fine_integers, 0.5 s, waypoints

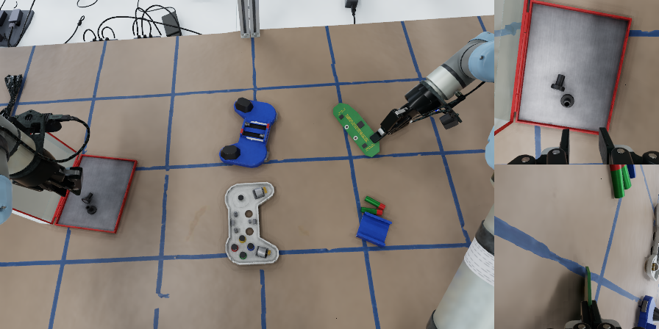R 592 -316 29, -38 71 -59, -27 52 81, 4. L 441 404 152, 0 0 -100, 1 -100 0, 30. Camera 171 -12 823, 42 4 -91, -3 -100 -6
59233,-31600,2926,6317,-25404,-12954,356,44099,40438,15175,-31412,-108,23,2962

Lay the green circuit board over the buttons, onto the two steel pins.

59160,-31624,5593,6298,-25401,-12963,30,44078,40421,15155,-31412,-102,22,2958
